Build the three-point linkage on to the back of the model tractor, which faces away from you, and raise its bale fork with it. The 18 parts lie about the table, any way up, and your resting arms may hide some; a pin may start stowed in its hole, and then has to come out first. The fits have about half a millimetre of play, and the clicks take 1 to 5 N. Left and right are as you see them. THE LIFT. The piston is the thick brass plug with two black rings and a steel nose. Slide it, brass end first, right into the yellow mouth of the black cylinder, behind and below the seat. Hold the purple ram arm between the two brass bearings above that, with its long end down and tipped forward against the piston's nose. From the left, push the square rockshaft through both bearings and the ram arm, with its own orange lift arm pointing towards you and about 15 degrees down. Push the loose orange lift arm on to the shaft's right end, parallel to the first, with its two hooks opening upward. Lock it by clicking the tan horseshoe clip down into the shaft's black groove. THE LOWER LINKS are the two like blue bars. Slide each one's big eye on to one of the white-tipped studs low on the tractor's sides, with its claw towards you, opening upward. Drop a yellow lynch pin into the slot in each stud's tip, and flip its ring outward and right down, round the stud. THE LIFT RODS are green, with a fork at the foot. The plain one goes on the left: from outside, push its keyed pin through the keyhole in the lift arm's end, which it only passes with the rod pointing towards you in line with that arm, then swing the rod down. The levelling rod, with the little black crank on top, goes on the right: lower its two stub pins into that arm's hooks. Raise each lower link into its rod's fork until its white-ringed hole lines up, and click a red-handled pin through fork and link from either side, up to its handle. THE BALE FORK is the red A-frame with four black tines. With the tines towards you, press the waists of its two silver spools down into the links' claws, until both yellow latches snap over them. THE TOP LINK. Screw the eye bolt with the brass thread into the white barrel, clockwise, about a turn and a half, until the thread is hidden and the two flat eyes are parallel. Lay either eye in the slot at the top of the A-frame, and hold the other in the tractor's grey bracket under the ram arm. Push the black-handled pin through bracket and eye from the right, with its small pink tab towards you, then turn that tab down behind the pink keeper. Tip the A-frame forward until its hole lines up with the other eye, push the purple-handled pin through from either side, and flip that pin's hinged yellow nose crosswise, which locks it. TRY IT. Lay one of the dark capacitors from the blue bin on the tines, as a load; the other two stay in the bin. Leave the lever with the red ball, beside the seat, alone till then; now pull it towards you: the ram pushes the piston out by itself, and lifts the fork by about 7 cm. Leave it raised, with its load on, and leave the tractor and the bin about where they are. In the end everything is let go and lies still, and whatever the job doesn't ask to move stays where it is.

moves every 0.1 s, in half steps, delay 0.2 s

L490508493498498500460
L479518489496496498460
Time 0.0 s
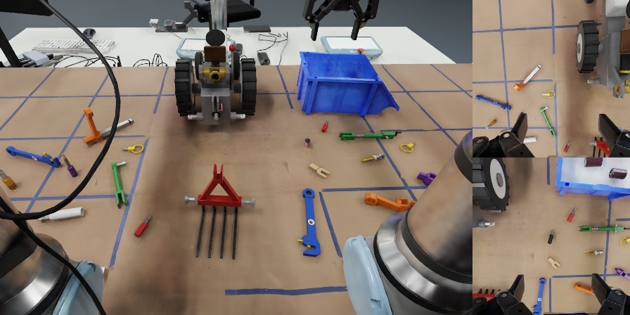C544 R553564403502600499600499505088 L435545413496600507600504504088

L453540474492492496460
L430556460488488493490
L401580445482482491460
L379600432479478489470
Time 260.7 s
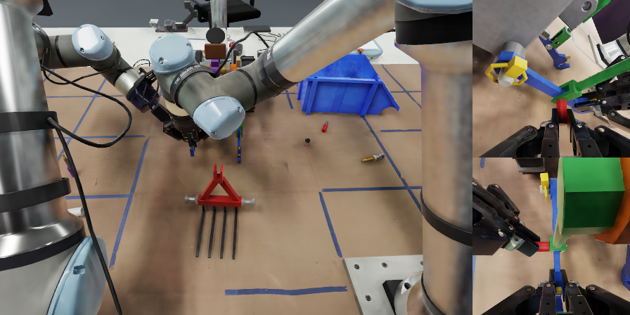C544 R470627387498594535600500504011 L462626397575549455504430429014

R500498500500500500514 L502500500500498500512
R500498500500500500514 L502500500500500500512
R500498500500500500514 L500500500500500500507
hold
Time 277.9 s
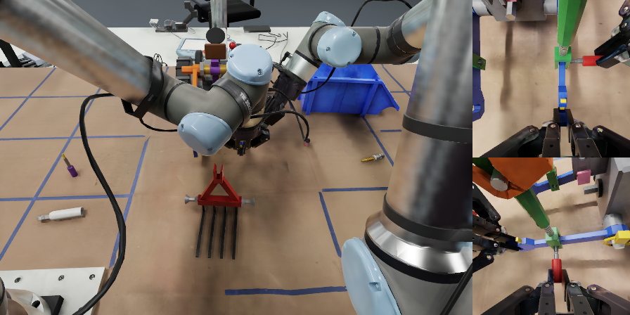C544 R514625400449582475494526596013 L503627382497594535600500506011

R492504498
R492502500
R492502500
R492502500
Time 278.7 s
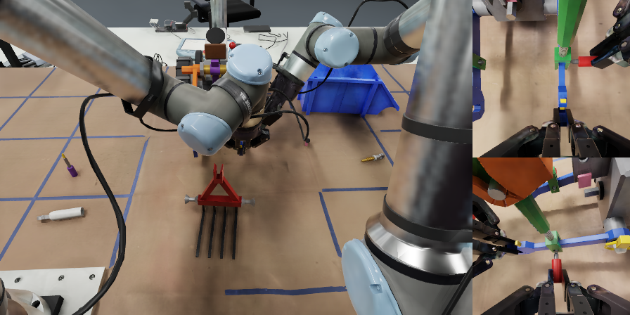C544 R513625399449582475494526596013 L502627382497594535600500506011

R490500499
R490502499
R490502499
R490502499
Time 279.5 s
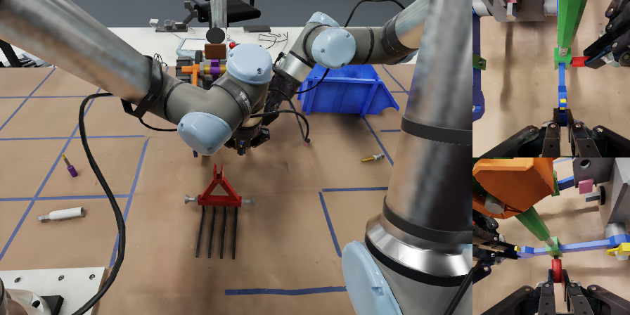C544 R511625399449582475494526596013 L503627382498594535600500506011

R492502500
R492502500
R492502500
R494502500
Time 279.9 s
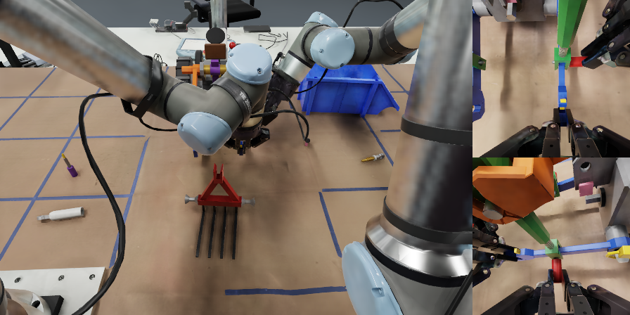C544 R510625399449582475494526596013 L503627382498594535600500506011

R494502500
R496502500
hold
R500500500
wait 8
R500500500500500500514 L502500500500500498514
R500500500500500500512 L500498500500500498514
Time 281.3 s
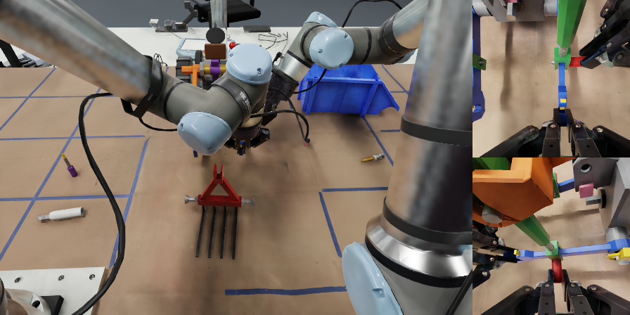C544 R510625399449582475494526596013 L502627382498594535600500506011

R500500500500500500512 L502500500500500500514
R500500500500500500512 L500500500500500500514
R500500500500500500512 L500498502500500500508
hold
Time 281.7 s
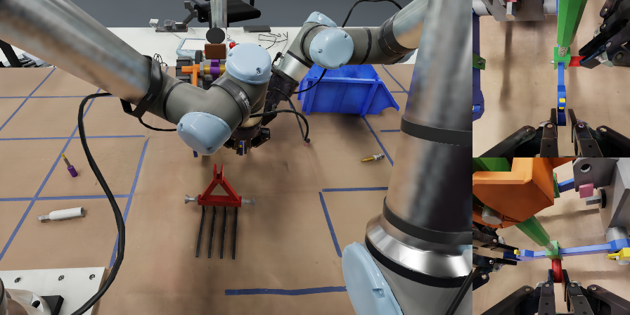C544 R510625399449582475494526596020 L503627381498594535600500506021

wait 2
L500492498
L500486496
L495468488500502500500
L491452484500506500500
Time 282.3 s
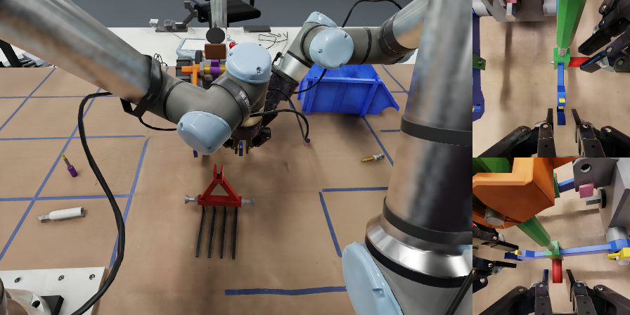C544 R510625399449582475494526596025 L503627381498594535600500506025

L465436480500518498500
L439426477500532496500
R504494502 L395422483500552492500
R508488504 L358420487501568488500
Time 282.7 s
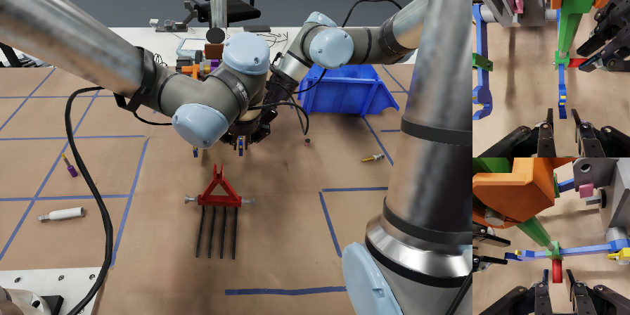C544 R510625399449582475494526596025 L501621380499594535600499503025

R516472505 L330422491505582484500
R524458503500500498500 L312422494509590482500
R525438483504500492500 L302424496515596481500
R524422463507500486500 L296424495519598481500
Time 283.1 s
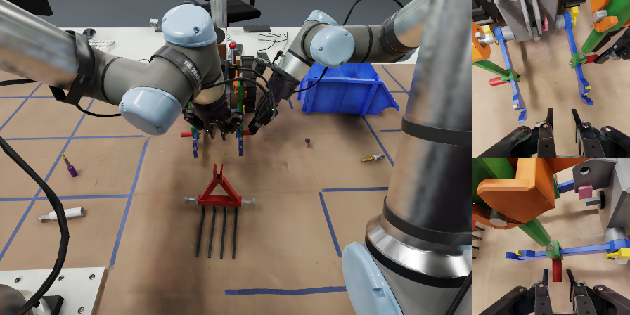C544 R510623399449582475494526596025 L486611379512593533597495478025

R512408423511502477513 L294424495525598479500
R502400386514502469513 L290422495529598477500
R486398353518502463513 L296424495533594478500
R477400333520502457513 L302424496535590476500
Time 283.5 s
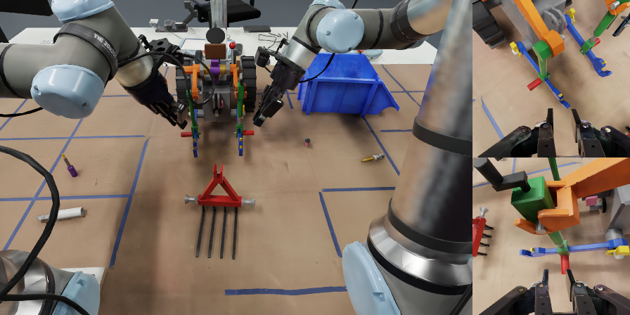C544 R513614396453585477495523597025 L462603379531590530581491442025

R459416324522502455508 L330434497533576478500
R445432319522502455500 L356440499529564481500
R425454320522504455500 L394454499523546485500
R409472319522504455500 L432468498517528489500
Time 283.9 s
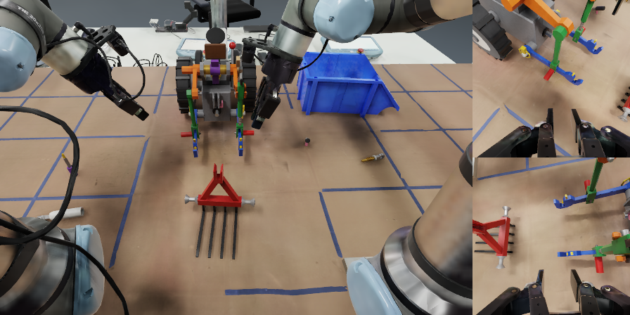C544 R510602377469594484499516599038 L442596379547585525558492419025

R406486333522504457500 L462482498510516495500
R406494345520502461500 L482490499506506496500
R422498376518502469500 L492496500
R437498403515500475500
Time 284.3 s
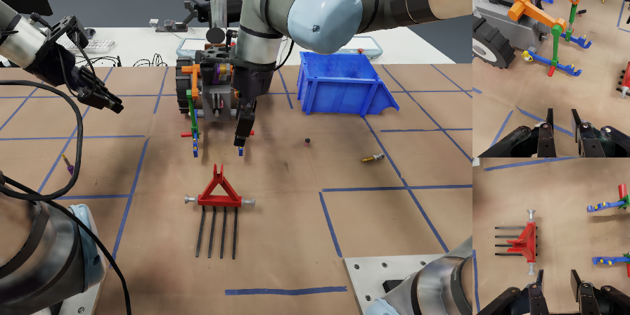C544 R499598356487599493503507600038 L432591378555580524544496410025

R459500436509500482500
R476502461505500490500
R489502479502500494500
R495502490
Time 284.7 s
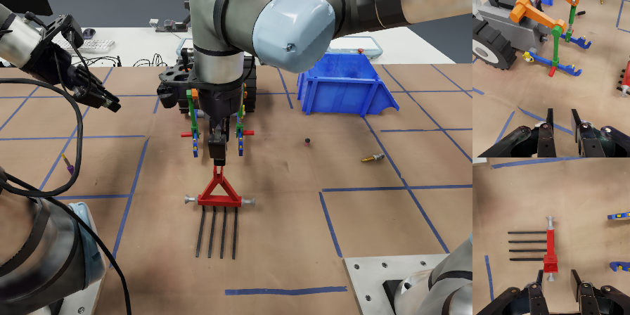C544 R491598343498600500504500600038 L431591379556579525544497410025

R498502496
hold
hold
hold
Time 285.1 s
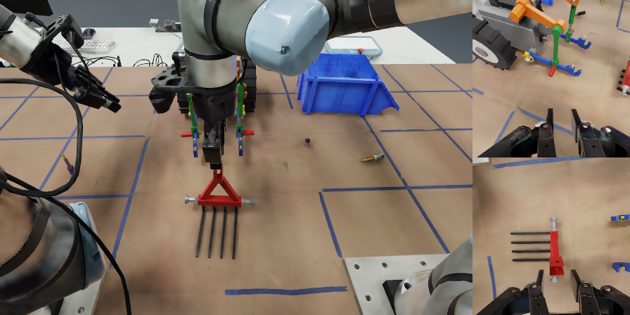C544 R490598341499600500504500600038 L431591378556579525544497410025

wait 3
R500510500
R502522502
R502544502
R504564502
R504570502
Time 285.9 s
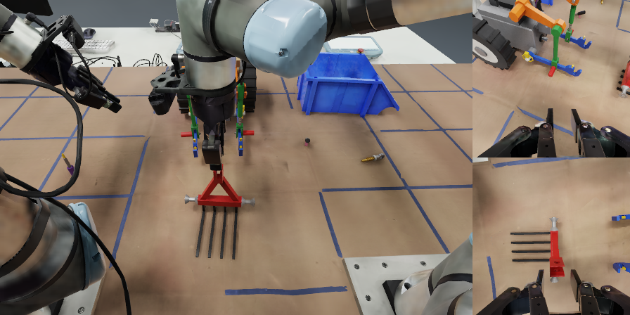C544 R490599341500600500504500600038 L431591378556579524544497410025

R504572502
R504564502
R502558502
R502546502
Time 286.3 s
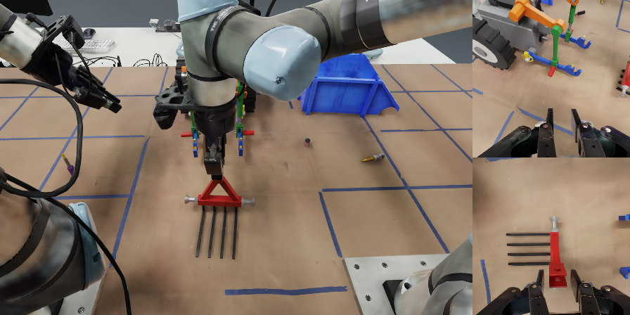C544 R490606341500600500504500600038 L431591378556579524544497410025

R502538500
R502526500
R502516500
R500508500502500500462
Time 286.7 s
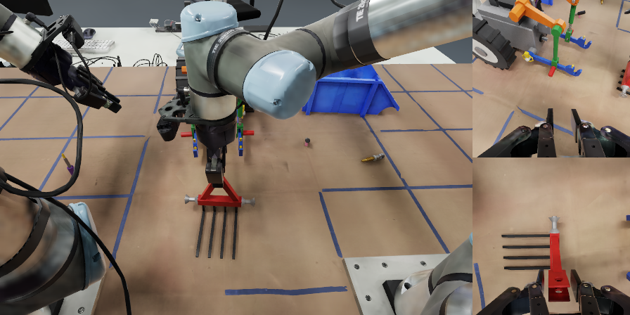C544 R490612342500600500504500600038 L431591378556579524544497410025

R500504500502500500462
R500502500502500500462
hold
R500500498500500500469
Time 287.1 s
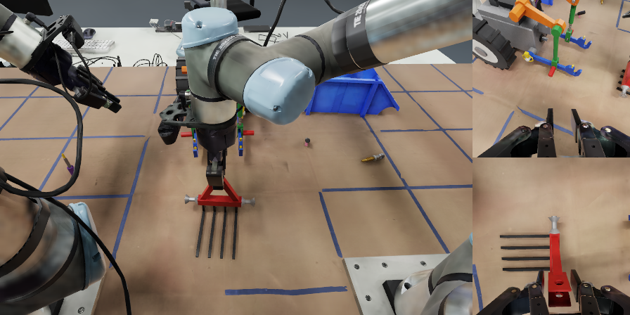C544 R491614342500600501504499600035 L431591378556579524544497410025

R500498498500500500476
R500498498500500500476
R500498498500500500476
R500492498
R500484498
R500468500
R500452504
R495438524
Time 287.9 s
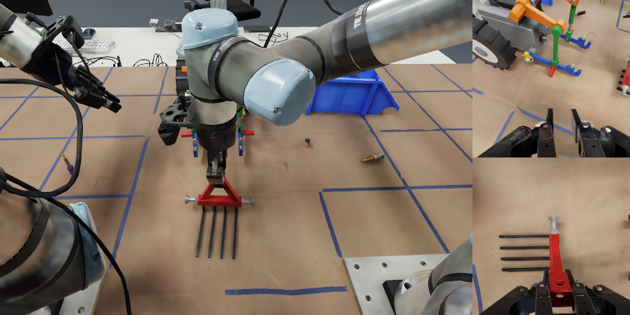C544 R491614342500600501504499600024 L431591378556579524544497410025

R494430540500498500490
R488434575500496500490
R485440603500494500490
R481452633498492500490
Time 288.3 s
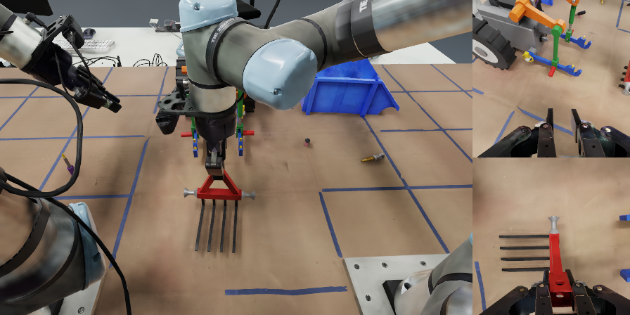C544 R490608344500600501503499600024 L431591378556579524544497410025

R478466653498490500490
R480478657498490500490
R484486653498490502490
R489496632500492502490
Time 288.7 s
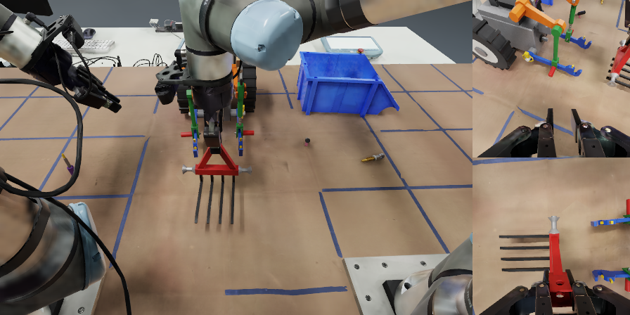C544 R488602358500600501500499600024 L431591378556579524544497410025

R494500612500492502490
R498504582
R499504560
R500502538
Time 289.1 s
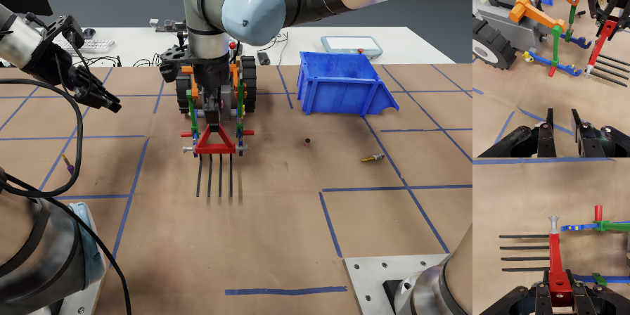C544 R487601374500600501496499600024 L431591378556579524544497410025

R501500524
R499498514
R500498508
R500496504
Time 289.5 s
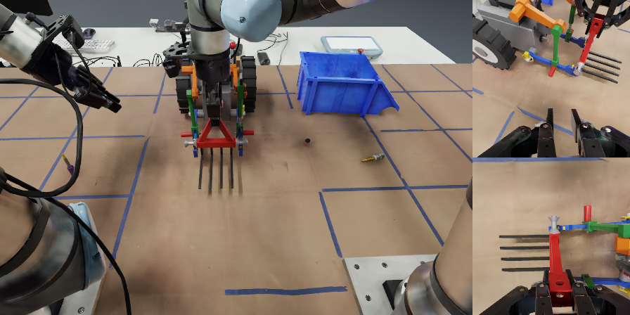C544 R487602380500600500495499600024 L431591378556579524544497410025

hold
hold
hold
hold
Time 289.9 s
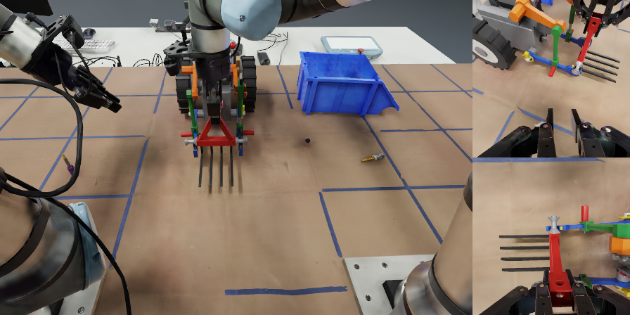C544 R487602381499600500495499600024 L431591378556579524544497410025

hold
R500502498
R502506498
R504510498
R506514500
R506514500502498500490
R506516502
R504516502
R504516502
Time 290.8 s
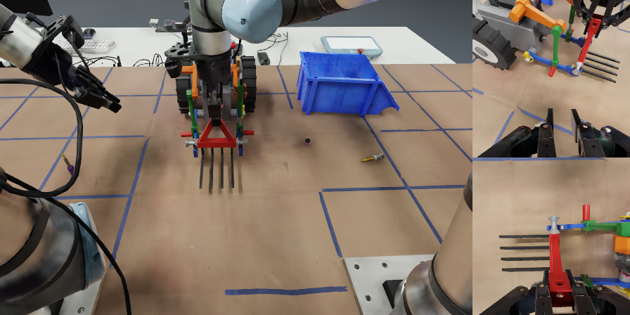C544 R487603380499600501495499600024 L431591378556579524544497410025

R502518502
R502520502
R502522504
R502522504
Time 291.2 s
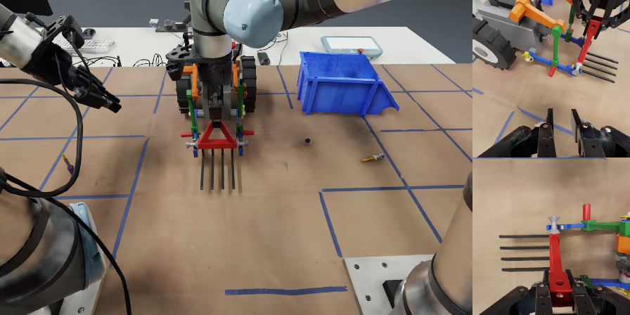C544 R487605381499600501494499600024 L431591378556579524544497410025

R502522504
R502522502
R502520502
R502520502
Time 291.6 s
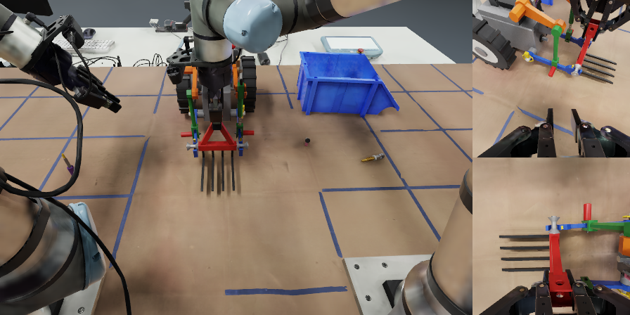C544 R487607381499600501494499600024 L431591378556579524544497410025

R502522502
R502524504
R502524504
R502524502
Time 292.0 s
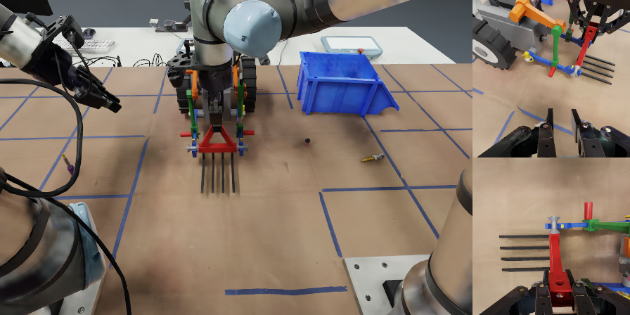C544 R487608381499600501494499600024 L431591378556579524544497410025

R502520502
R502518502
R502514502
R502510502
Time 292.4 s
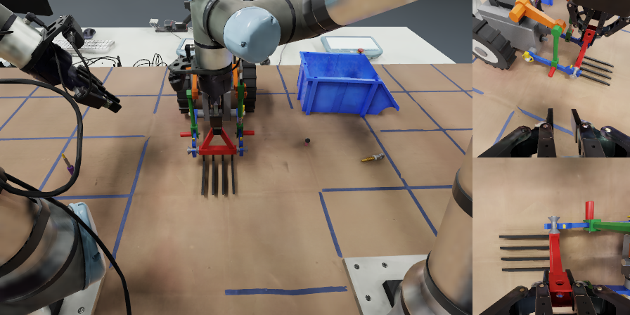C544 R487611381499600501494499600024 L431591378556579524544497410025

R502508500
R502506500
R500504500
hold
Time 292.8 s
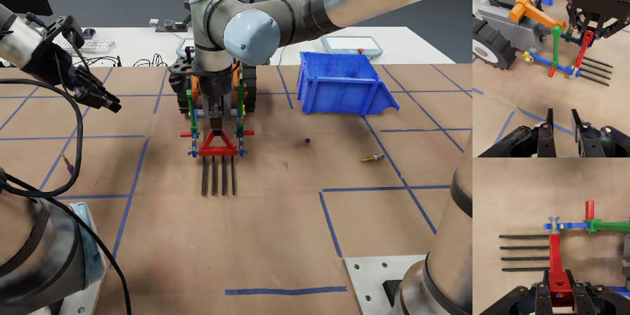C544 R487612382499600501494499600024 L431591378556579524544497410025

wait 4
R498500498504500500490
R496498496508500500490
R496498494510500501490
R494494492514500501490
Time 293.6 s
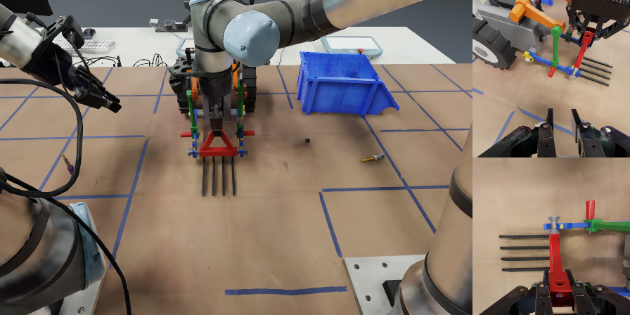C544 R487612382499600502494498600024 L431591378556579524544497410025

R494494494510500501490
R496494494508500500490
R496494496
R498494498
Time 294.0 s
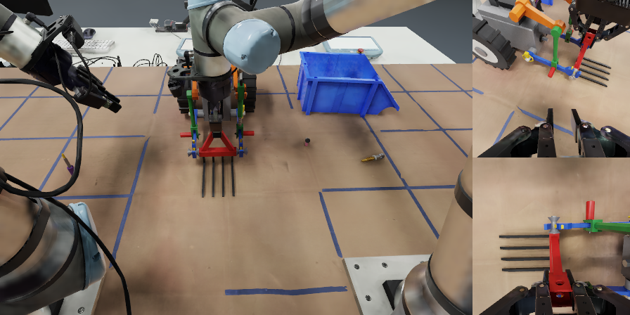C544 R487612381499600506494494600024 L431591378556579524544497410025

R498494498
R498496498
R498496500
R498496500
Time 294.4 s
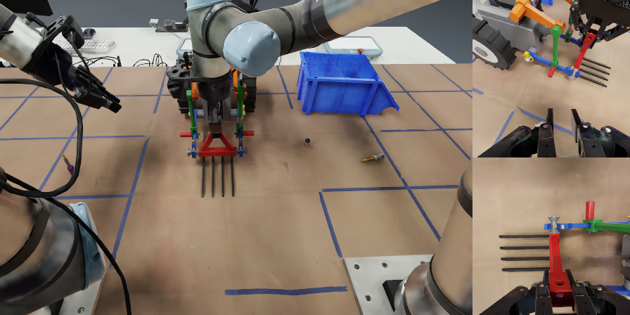C544 R487612381499600507494493600024 L431591378556579524544497410025

R498496500500500500514
R498494500500500500514
R498494500500500500514
R498496498500500500514
R498496498500500500514
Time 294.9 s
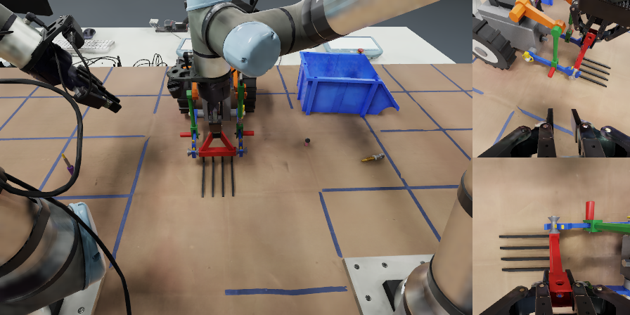C544 R487612381499600507494493600024 L431591378556579524544497410025

R498496500
R498496500
R498496500
R498496500
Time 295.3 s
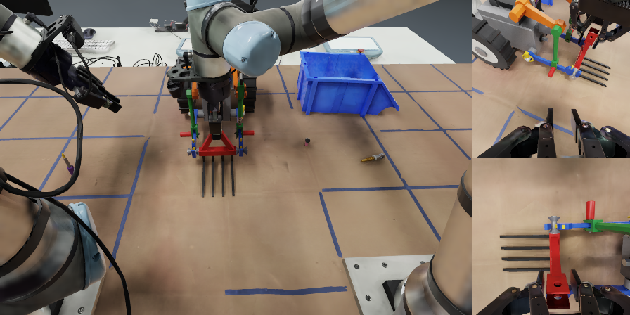C544 R487612381499600507494493600038 L431591378556579524544497410025

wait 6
R500494500 L489494509500506500500
R500486498 L477488517500510500500
R498466496 L448474537500522500500
R494448494 L421462554500532500500
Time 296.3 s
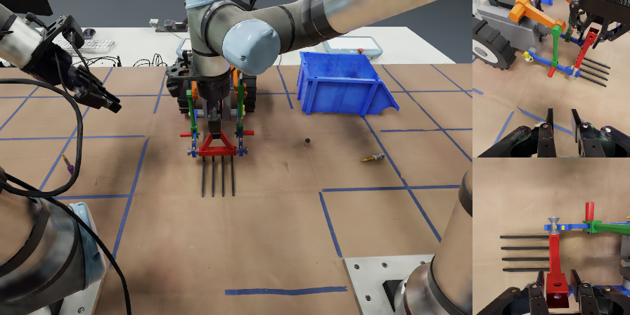C544 R487611381499600507494493600038 L431591379556579524543497410025

R481424485 L400452569500540498500
R465408476 L388446576500546498500
R436412461 L398452569500542496500
R409422447 L415460558500534496500
